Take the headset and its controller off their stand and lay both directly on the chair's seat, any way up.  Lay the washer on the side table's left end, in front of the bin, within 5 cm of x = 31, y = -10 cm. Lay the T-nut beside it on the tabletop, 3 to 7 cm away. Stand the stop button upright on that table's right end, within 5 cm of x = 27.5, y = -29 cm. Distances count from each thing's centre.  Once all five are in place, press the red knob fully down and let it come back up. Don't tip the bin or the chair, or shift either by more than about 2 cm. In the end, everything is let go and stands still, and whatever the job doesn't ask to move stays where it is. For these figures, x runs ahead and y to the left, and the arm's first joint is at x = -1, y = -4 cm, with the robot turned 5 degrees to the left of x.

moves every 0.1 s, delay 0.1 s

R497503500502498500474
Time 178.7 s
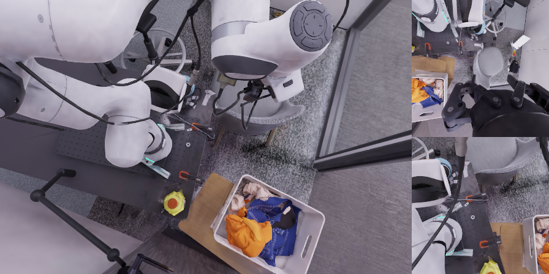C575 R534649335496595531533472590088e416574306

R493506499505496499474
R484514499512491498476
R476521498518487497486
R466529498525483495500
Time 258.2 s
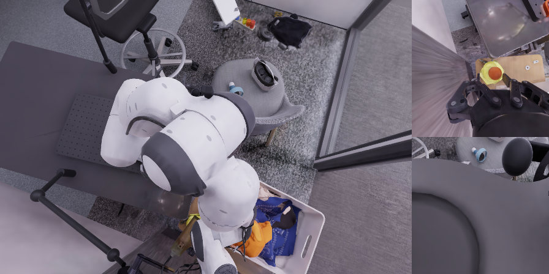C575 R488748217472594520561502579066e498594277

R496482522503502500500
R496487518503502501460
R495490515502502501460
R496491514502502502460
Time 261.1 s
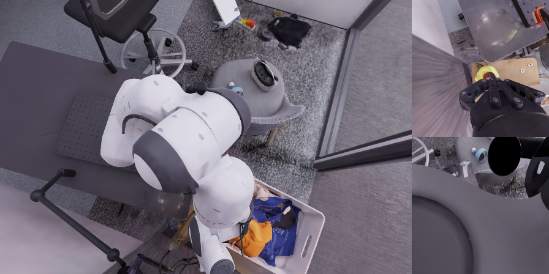C575 R487749221473594522563499578001e495591277

R501447514500500501540
R503430525501501501540
R504419537502502499540
R505415546504503497540
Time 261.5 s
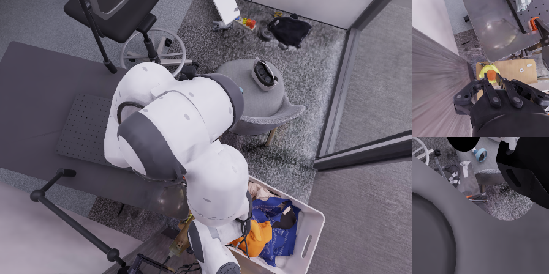C575 R487736218469593518560505580034e488585282

R505425549505504496540
R506438550506505494540
R509455543506504491531
R509465534505504491522
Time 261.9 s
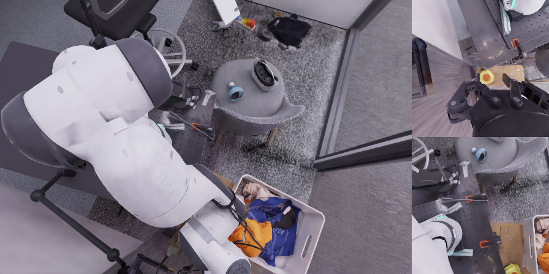C575 R487716225466592518560507580071e458572284

R503478524503503494513
R499488518502502498500
R496495514
R494498512
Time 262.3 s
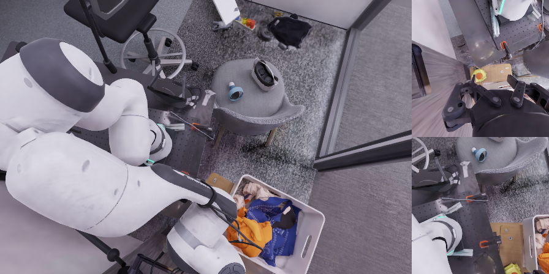C575 R490709230475594522562498578088e438572281

R493499510499501504500
R493499509499501504500
R493499508499501504500
R492499508500501503500
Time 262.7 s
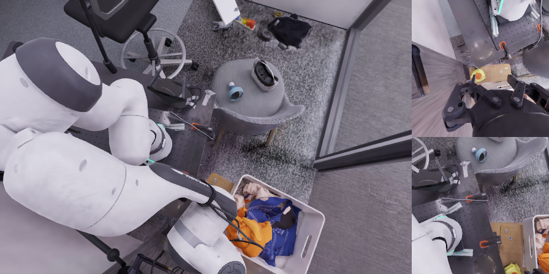C575 R490709231475594522562498578088e437572281

R492499507500501503500
R492499507500501503500
R492499507500501503500
R492499507500501503500
R492499507500501503500
R494499507
R497499506
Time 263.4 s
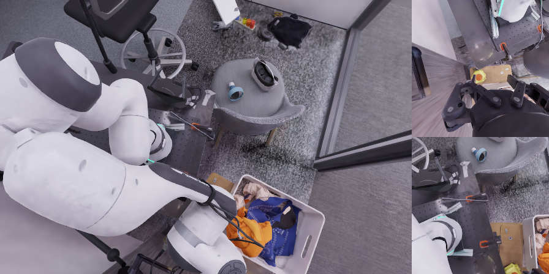C575 R489709231473594522563499578088e437572281

R499499504
R500499502
hold
hold
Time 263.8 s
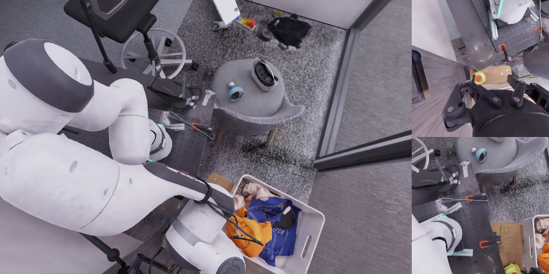C575 R488709233473593523563499578088e434572281

hold
hold
hold
hold
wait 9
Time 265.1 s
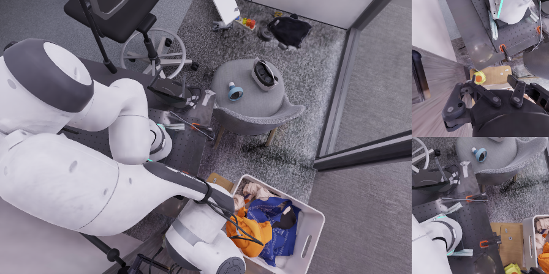C575 R488709233472593523563500578088e434572281

done
